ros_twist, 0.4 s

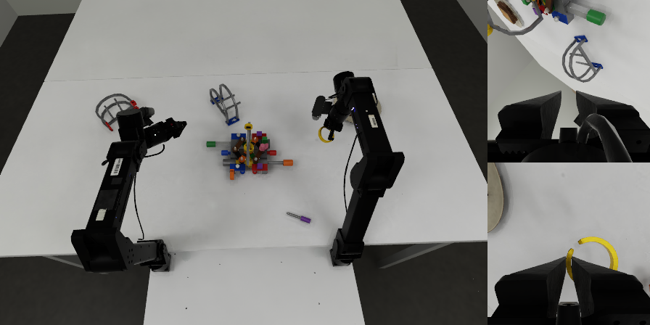R 415 -298 95, 18 4 -98, -90 40 -15, 7. L 374 206 193, 68 -58 -45, 22 74 -63, 20. Camera -170 9 908, 49 0 -87, -3 -100 -2

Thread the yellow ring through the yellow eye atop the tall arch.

right_twist: {linear: {x: 0.032, y: 0.120, z: 0.065}, angular: {x: 0.41, y: -0.21, z: 0.05}}
right_gripper: {position: 0.000}
left_twist: {linear: {x: 0.040, y: -0.133, z: 0.012}, angular: {x: -0.53, y: -0.02, z: -0.45}}
left_gripper: {position: 0.020}
